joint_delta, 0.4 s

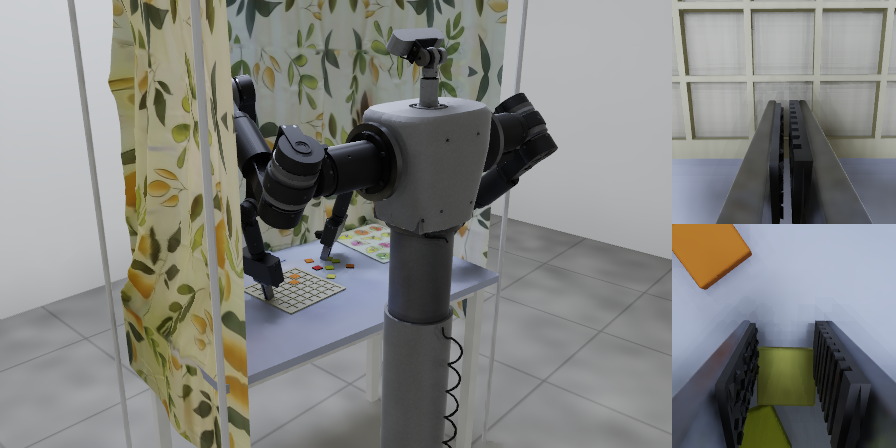R joints 137 -88 -115 -68 25 94 -10, 560 -145 15, 24 18 -96, 57 -82 -1, 24. L joints -28 100 77 -104 146 11 103, 424 181 21, 3 -24 -97, -99 -10 0, 3. Camera -1028 1153 875, 72 -61 -34, -65 -76 0

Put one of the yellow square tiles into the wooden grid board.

R507498499483506522492495 L500500500500500500500498
